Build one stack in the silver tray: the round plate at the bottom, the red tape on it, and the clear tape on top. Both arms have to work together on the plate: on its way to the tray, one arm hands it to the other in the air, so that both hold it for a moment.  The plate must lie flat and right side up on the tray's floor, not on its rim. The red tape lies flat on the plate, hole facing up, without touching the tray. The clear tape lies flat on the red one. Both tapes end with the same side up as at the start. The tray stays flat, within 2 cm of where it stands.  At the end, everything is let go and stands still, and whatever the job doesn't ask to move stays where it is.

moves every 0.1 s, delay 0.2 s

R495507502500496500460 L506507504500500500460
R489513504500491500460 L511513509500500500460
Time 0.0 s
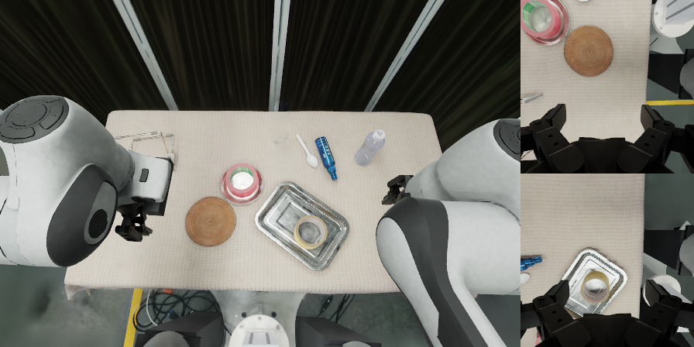C568 R565646282503600498498498400085e561559165 L442645289501600498495498400085e435559172

R480523506500485500460 L520523515500500500460
R473533508500480500462 L528534519499499500468
R476533507499482500476 L527534517498499500482
R475536507498481501489 L530538518497498500493
R476536508498480501500 L531539520497498499500
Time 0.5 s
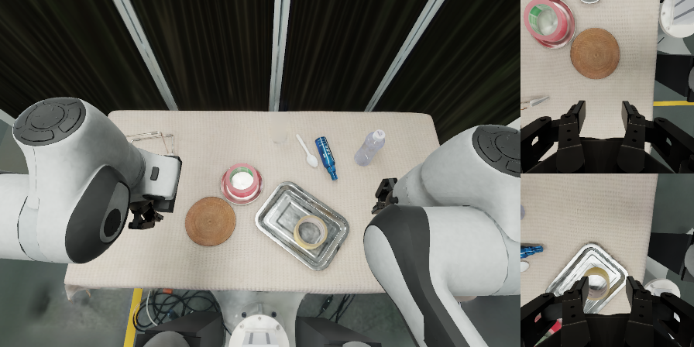C568 R560649283503600500511500401038e562559166 L445648293500600501494501400040e435558175

R478533508498481501500 L529536519498498499500
R476534508498481501500 L530537520497498499500
R474535508498480501500 L532538521497498499500
R475533508498481501500 L530534521498498499500
R474534508498480501500 L532535523498498499500
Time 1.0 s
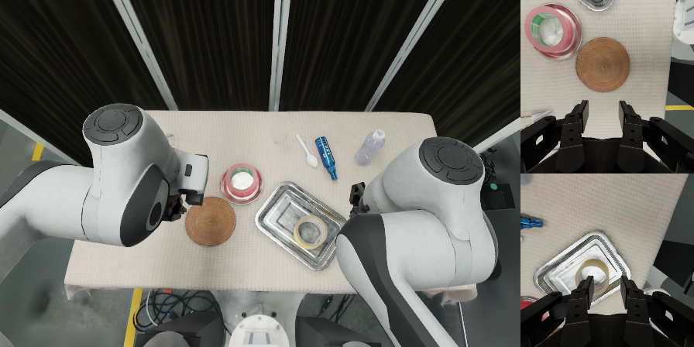C568 R553659286503600501534500406032e564556173 L454659299500600501494501400036e437554188

R473535508498480501500 L534536524498498499500
R476533507498481501500 L531534522497498499500
R475535507498481501500 L533536523497498499500
R473536507498480501500 L534538525497498499500
R475534506498481501500 L531535523498498499500
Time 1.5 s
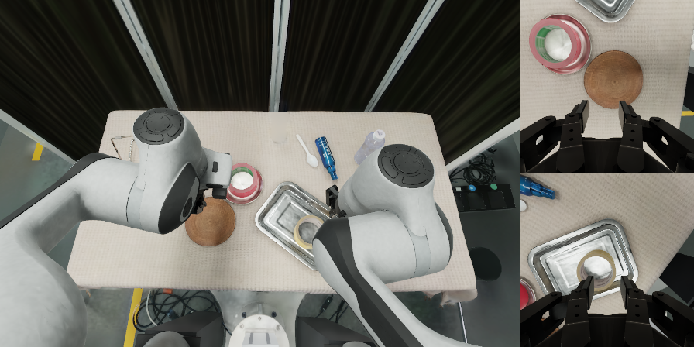C568 R544668289502600502555501416032e565553183 L463670306499600502495502400036e439551202

R473536506498480500500 L532537524498498499500
R473537507498480500500 L531538524498498500500
R475534507498482501500 L528535522
R477532507498483501500 L525533521
R479529508498485501500 L522529519
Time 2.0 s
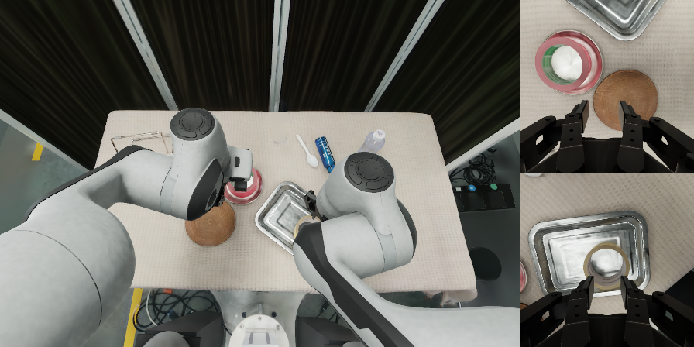C568 R536678291502600503573501432032e563551194 L473680313501600501496501400036e443552218

R480525508498487501500 L518526517
R482522507498489500500 L516522515
R484519506498490500500 L513519512
R488515505498493500500 L510515509
R490514505498494501500 L509514508
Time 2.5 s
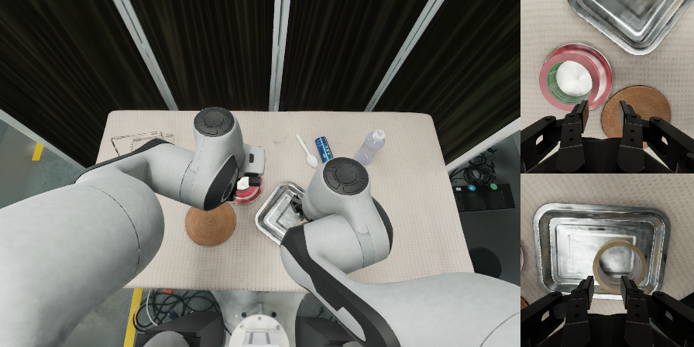C568 R530686293501600503583501445032e560551204 L480688318501600500496500400036e445555229

R490513504498494501500 L508514508
R490514504499494501500 L509514508
R489514504499494501500 L509515508
R489515503498494501500 L510516508
R490513503498496500500 L508514507
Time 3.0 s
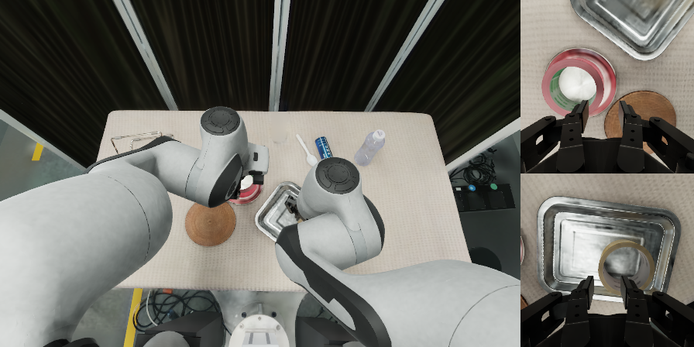C568 R528688294501600503587501450032e559551208 L482690319501600500497500400036e446556233

R492511503498497500500 L506512506
R493509503 L505510505
R494508502 L504509504
R495508502 L504509503
R495508501 L504508503
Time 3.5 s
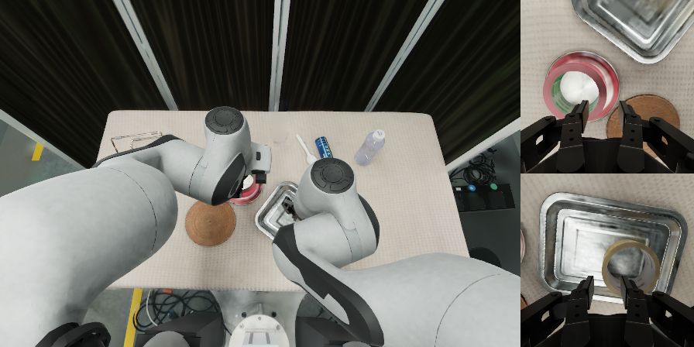C568 R527690294501600502588500453032e558552210 L483691321501600500497500400036e446557235

R495507501 L503506502
R496506501 L501504502
R498503501
hold
L498497500
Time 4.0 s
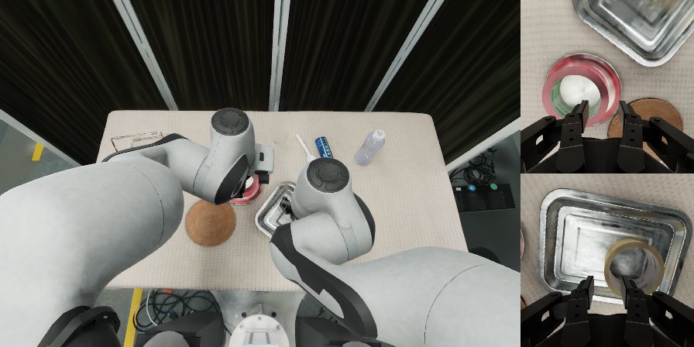C568 R526692294501600501589500454032e557552212 L484694321500600499497499400036e447558238

R500498500 L498497499
R501498499 L498498499
R501498499 L498498498
R501498499 L498498498
R501498499 L498498498
R501498499 L498498498
R501498499 L498498498
R501498499 L498498498
R501508499 L497509498
R502518498 L496519498
R502519498 L496519498
R502526497 L498526498
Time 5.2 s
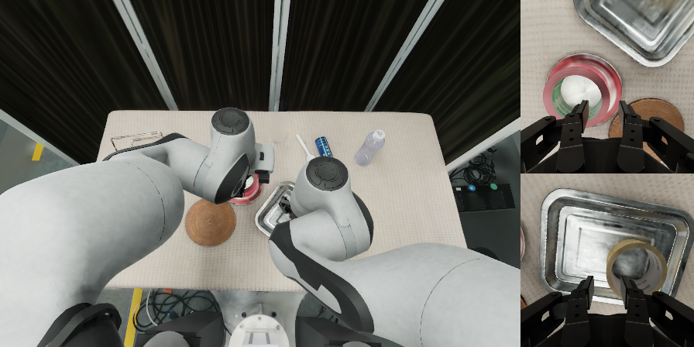C568 R525692295501600501589500454032e557552214 L484694322500600500497500400036e447558238

R502528498 L500528499
R502528499 L501529500
R502526500 L502528500
R502523500 L502525501
R502518501 L502520501
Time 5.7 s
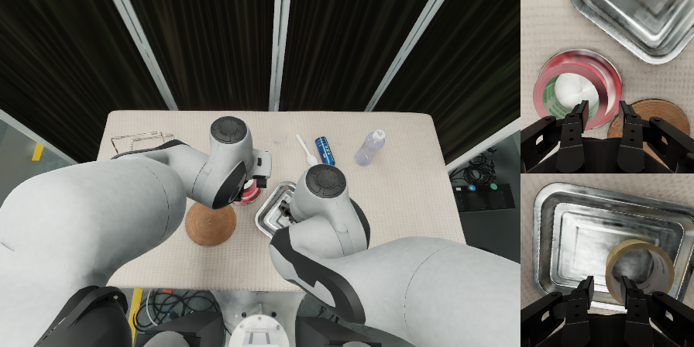C568 R525698294500600502589501454032e555553218 L483700321499600500497500400036e448559241

R502516501 L503518501
R502515501 L503517502
R502516502 L503517502
R502517502 L503518502
R502515501 L503516502
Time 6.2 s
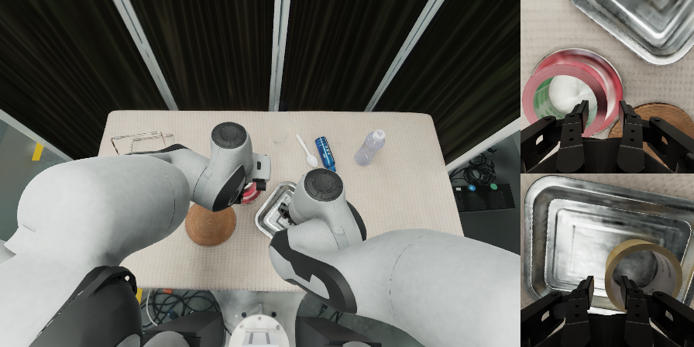C568 R525703294500600501589501454032e554554222 L483704321500600500497500400036e448561245

R502512501 L503514502
R502509502 L504511502
R502507502 L504509502
R502506503 L504508502
R502506503 L503505503
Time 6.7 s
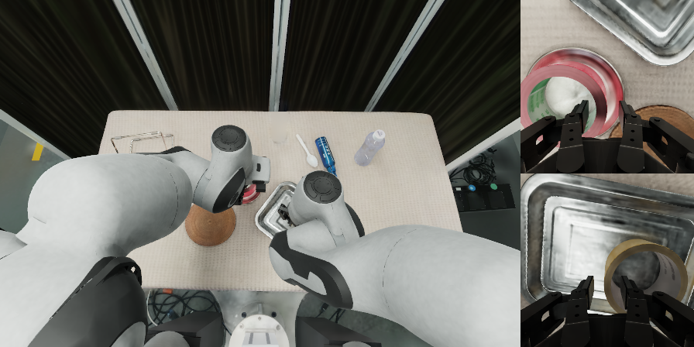C568 R525705294500600501589501454032e553555225 L483707320500600500497500400036e449562246

R502506502 L502503503
R502505502 L501500503
R502504503 L500499502
R502502503500500500492 L499499501500499500492
R501500502500501500492 L499499499500499500492
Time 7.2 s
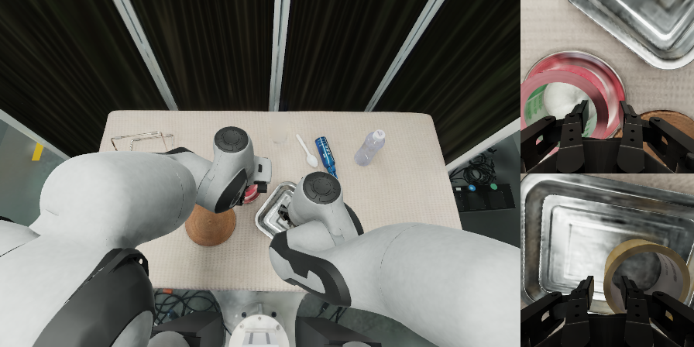C568 R526706294500600501589500455032e553556226 L484709321500600500497500400036e449563248

R501499501500501500493 L499499499500499500493
hold
R499498499
R499498499
R499498499
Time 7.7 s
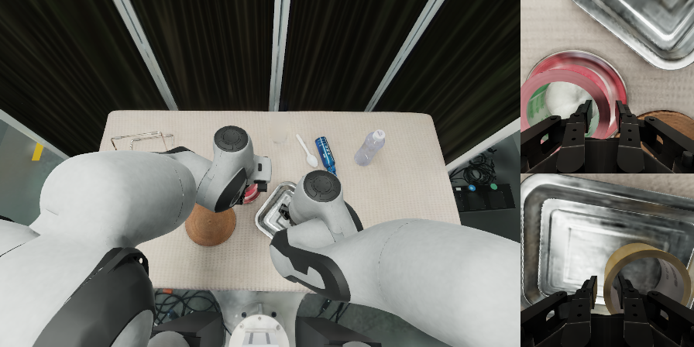C568 R526707295500600501589500454024e553556227 L483709321500600500498500400028e449563248

R499498498
R500499498
R500499498
R500499498500500500476 L500499498500500500472
R500499498500500500476 L500499498500500500472
R500499498500500500477 L500499498500500500473
R500499498500500500490 L500499498500500500486
R500499498500500500490 L500499498500500500485
R500499498500500500490 L500499498500500500485
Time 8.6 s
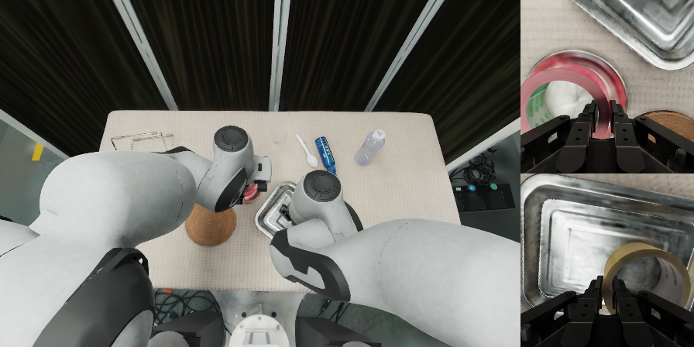C568 R526707295500600501589500454010e553556227 L483709321500600500498500400015e449563248

R500499498
R500499498
R500499498
R500499498
R500499498
R500499499
R500499499
R500499499
R500499499
R500499499
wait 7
R500487501 L500490502
R500475501 L500481502
R510465505 L506474508
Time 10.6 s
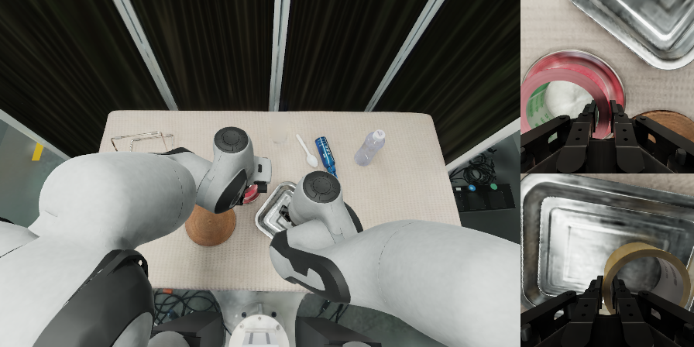C568 R526707294500600501589500454010e553556226 L483709321500600500498500400015e449563247

R519458509 L512471512
R523462510 L515474514
R533475514 L522481520
R541488516 L526489525
R547499517500497501490 L530495529
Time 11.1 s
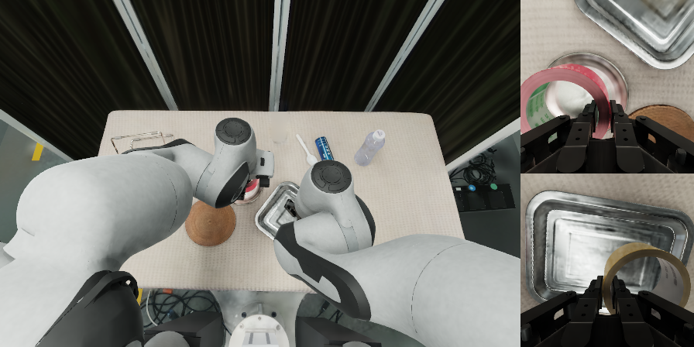C568 R530696295501600501588499452010e556553217 L485701323499600501497501400015e449561244

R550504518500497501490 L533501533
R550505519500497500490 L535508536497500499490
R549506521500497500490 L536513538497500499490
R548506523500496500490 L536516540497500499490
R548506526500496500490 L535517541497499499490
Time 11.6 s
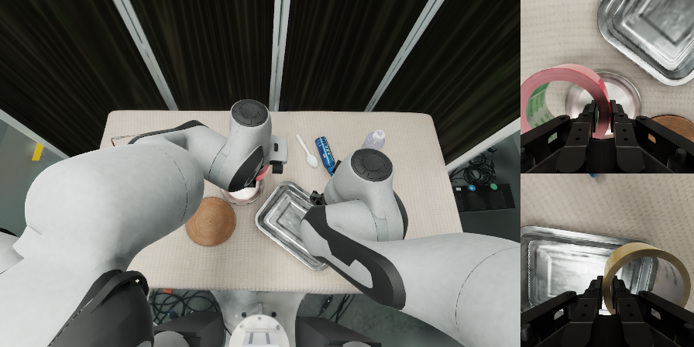C568 R546693300501600501587500451010e560552215 L493695331499600502497502400015e451562246

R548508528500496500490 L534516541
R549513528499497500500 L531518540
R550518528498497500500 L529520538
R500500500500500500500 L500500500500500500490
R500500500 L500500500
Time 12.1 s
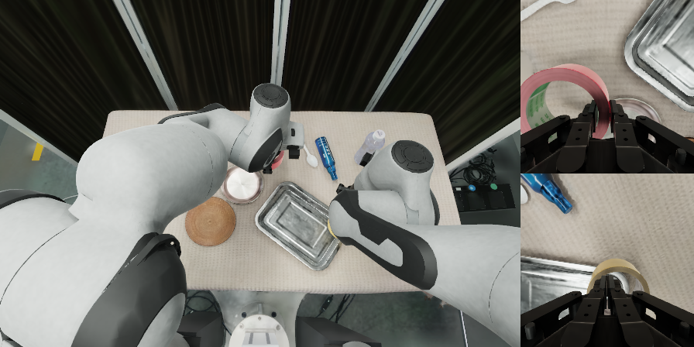C568 R563692305500600503588501452002e563552215 L505697341501600501498501400015e455568254

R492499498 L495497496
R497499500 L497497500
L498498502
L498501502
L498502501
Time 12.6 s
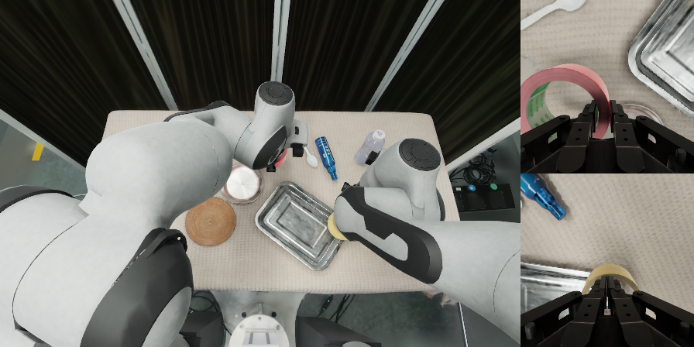C568 R565692306500600503588501452002e563553216 L506697341501600501498501400015e456570255

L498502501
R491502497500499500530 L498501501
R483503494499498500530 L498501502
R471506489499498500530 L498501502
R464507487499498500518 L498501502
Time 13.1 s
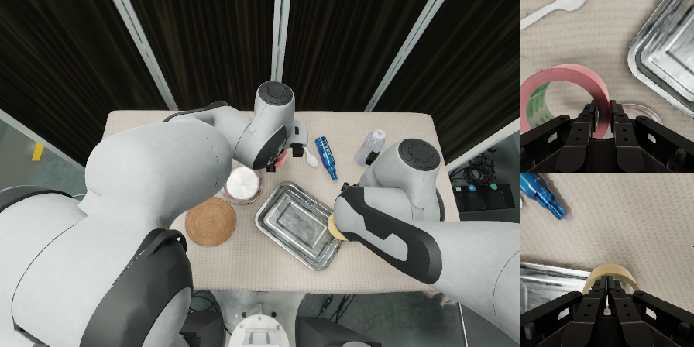C568 R564692305500600503588501452008e563553216 L506697341501600501498501400015e456570255

R463507486499498500507 L499501502
R474505491 L499501502
R485509496
R494513499
R497516501
